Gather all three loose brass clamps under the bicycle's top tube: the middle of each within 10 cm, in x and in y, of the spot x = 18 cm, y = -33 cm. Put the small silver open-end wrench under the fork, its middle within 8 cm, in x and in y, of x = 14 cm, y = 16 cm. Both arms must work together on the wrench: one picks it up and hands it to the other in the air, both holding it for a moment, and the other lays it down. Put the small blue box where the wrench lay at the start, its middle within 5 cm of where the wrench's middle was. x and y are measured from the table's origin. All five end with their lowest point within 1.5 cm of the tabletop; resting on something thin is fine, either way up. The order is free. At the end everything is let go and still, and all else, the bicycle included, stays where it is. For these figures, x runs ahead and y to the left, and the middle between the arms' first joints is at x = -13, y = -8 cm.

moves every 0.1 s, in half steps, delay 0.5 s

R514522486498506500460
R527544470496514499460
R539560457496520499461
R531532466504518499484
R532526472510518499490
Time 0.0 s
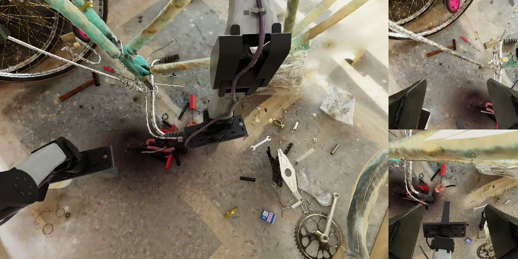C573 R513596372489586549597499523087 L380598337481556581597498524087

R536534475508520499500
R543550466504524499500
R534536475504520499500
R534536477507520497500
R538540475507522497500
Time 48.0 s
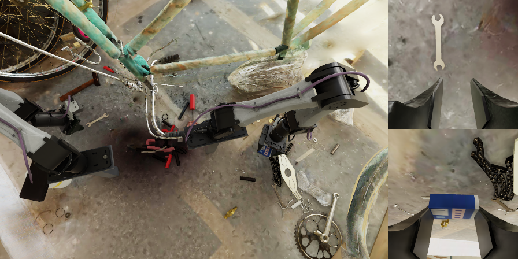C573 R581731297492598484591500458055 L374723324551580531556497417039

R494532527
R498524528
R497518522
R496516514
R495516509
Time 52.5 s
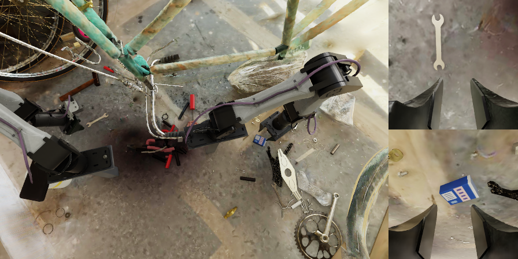C573 R584734317501600501553500415047 L374723324551580531556497417039

R571464525508556463500
R571462523504556460500
R573462523502556460500
R572462521500556460500
R574462519498558459500
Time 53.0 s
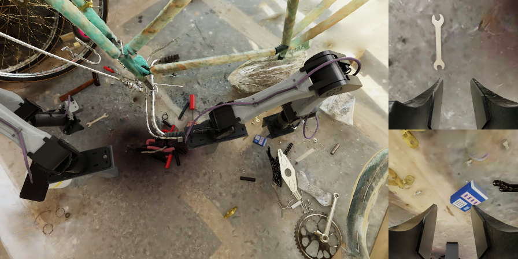C573 R587733321513599504523501403047 L374723324551580531556497417039

R574460517496558459500
R572460517496558459500
R571462514494558459500
R575462515492560458500
R577462515490560458500
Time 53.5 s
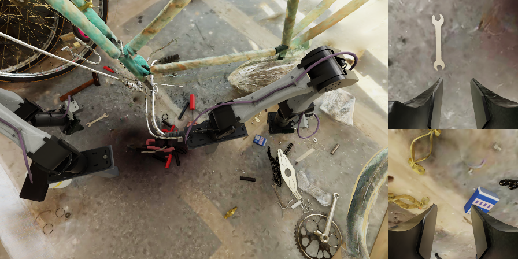C573 R591733325527596497492499400047 L374723324551580531556497417039

R573466513490560460500
R552480502488550470500
R530494488487540480500
R515506480486530488500
R505514477487524492500
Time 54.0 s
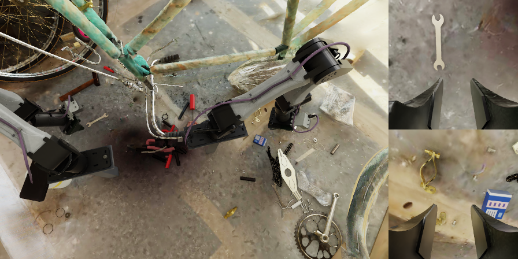C573 R598731330539590483462500408047 L374723324551580531556497417039

R505512479487522494500
R511510483487520492500
R512504486489516492500
R508498485489510494500
R503496480488508496500
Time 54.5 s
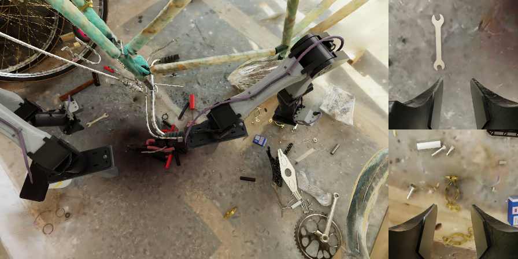C573 R605731333545585472443504418047 L374723324551580531556497417039

R505494482490506497500
R505494482490504497500
R504494484490504497500
R504494486492502497500
R503496490494502497500
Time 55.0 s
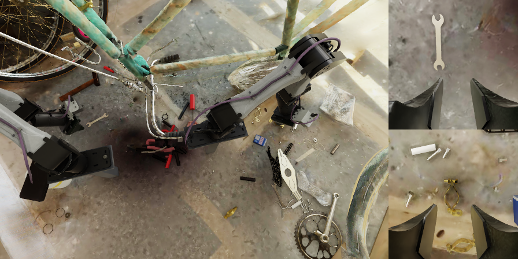C573 R606733333545583468438504422047 L374723324551580531556497417039

R503498494
hold
hold
hold
hold
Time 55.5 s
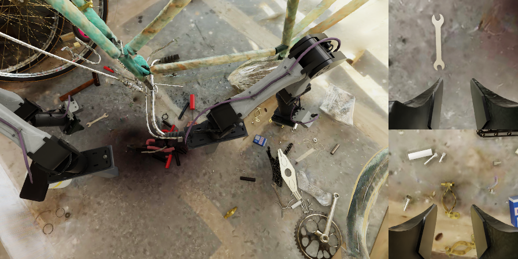C573 R606733332545582464436502423047 L374723324551580531556497417039

R501518510500500502500
R502532516
R499540518499502504500
R494536515
R495528509
R495522507
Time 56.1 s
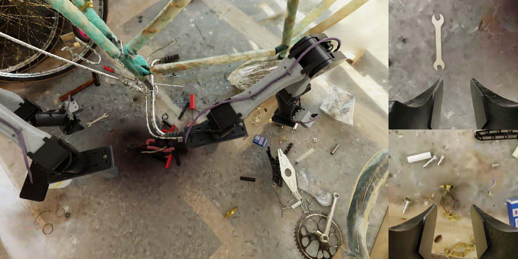C573 R607733331546581463436501423047 L374723324551580531556497417039

R495520503
R496520501499502504500
R496520499
R496518499
R494514499
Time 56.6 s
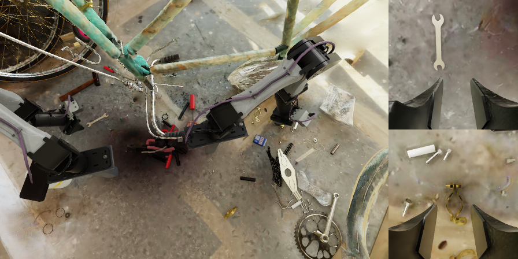C573 R607740335545582463436500424047 L374723324551580531556497417039

R494510499
R496506499
R496504499
R496502499
R494502499
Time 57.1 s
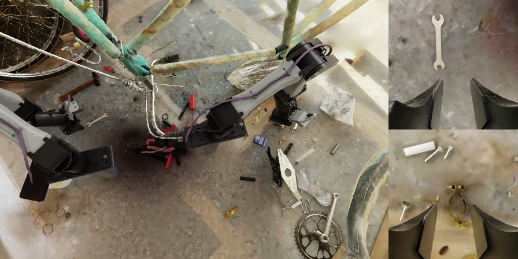C573 R607743335544582462435500424047 L374723324551580531556497417039

R496502499
R496502499
R496502499
R496502499
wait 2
R498502500500500502460
R498502500500500502460
R498502502500500500470
R500500502500500500478
R500500502500500500478
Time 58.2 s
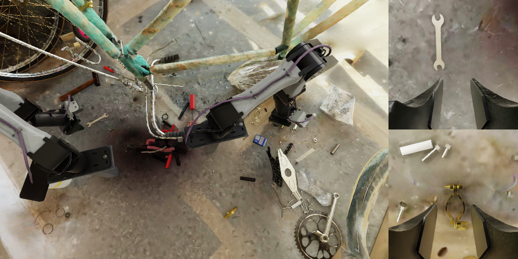C573 R607744335543582462435499424047 L374723324551580531556497417039

R502500502500500500478
R497472504500498500490
R493446505500496500490
R466428513502480500490
R452408527506464499490
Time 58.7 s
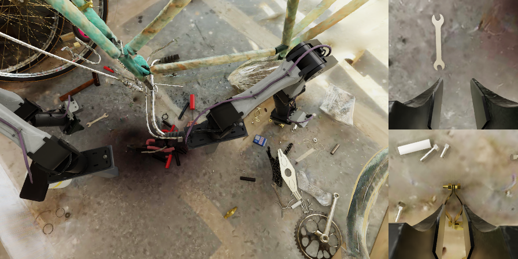C573 R606744335543582462435499424023 L374723324551580531556497417039

R453412546511452496490
R463424559515446492490
R497444558518458488490
R494450558520458489490
R487450561520454489490
R468446564520446489490
R458448567520440491490
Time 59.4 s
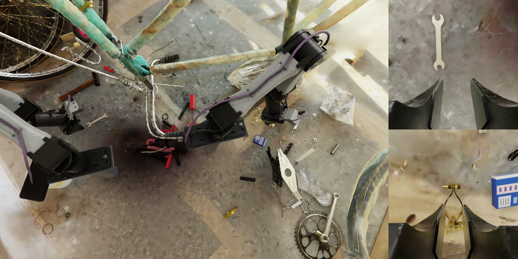C573 R590736333540584465447490416023 L374723324551580531556497417039

R462452569522440491490
R465454572524440491490
R465454574524440491490
R461456573524440491490
R459458573524440491490
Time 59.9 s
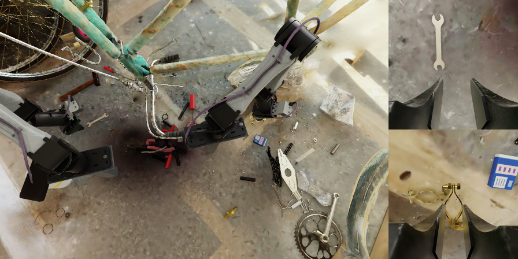C573 R576731337545587481476492403023 L374723324551580531556497417039

R455462570524442491490
R453464570523442493490
R450466567523442493490
R447470561523440495490
R443476554523440495490
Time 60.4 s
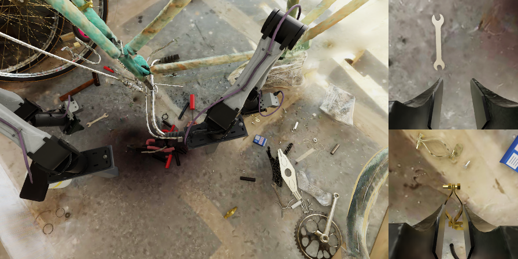C573 R561728341544590500512494401023 L374723324551580531556497417039

R438482548521442497490
R433488541519442497490
R432490538519442497490
R432492538521442497490
R432496538521442495490
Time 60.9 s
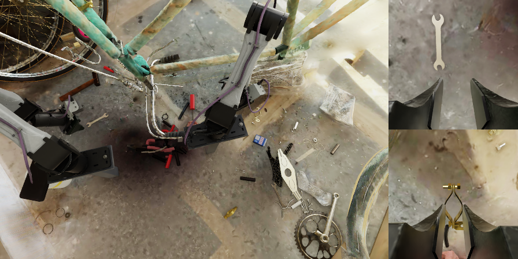C573 R548726347540590520546499411023 L374723324551580531556497417039

R429498540521442495490
R425500544521442493490
R424502547523444493490
R423510555525446494490
R430514562525452494490
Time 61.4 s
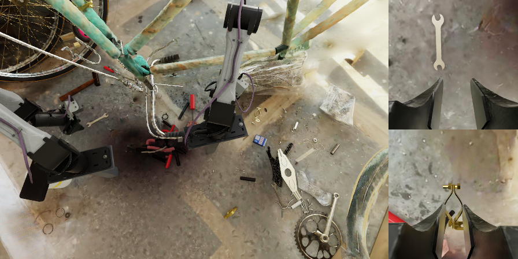C573 R533729348530589534574501433023 L374723324551580531556497417039

R451504559525466494490
R471506560523476495490
R483508560521484495490
R487512559519486495490
R488506553517488496490
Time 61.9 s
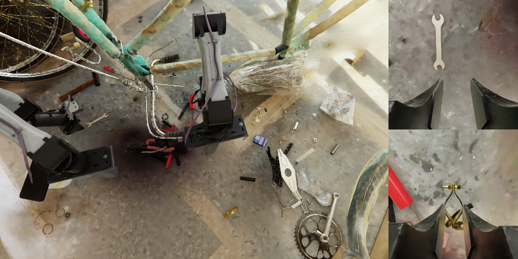C573 R517735349516588544594500466023 L374723324551580531556497417039

R490504543515488496490
R493500535513490496490
R497500532510492498490
R499498532510492498490
R501500533508494497490
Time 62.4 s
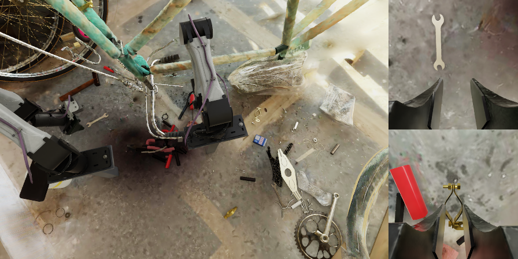C573 R512740356513585551597500476023 L374723324551580531556497417039

R502502531508494497490
R502500525506496499490
R503496519506496499490
R506492515
R504490515506496499490
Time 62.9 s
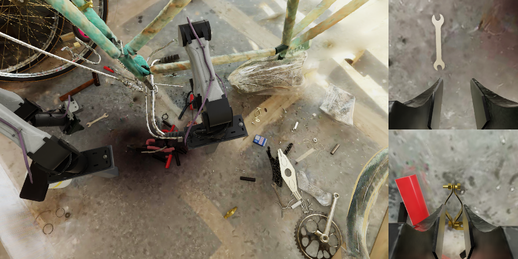C573 R511743359512584553598500479023 L374723324551580531556497417039

R504490517506496499490
R502490514506498499490
R502490514
R500490514
R498490514
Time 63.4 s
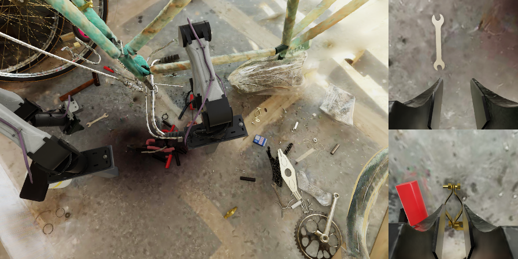C573 R511744360512584554598499480023 L374723324551580531556497417039

R496492514
R496492512
R497492510
R497494508
R497496504
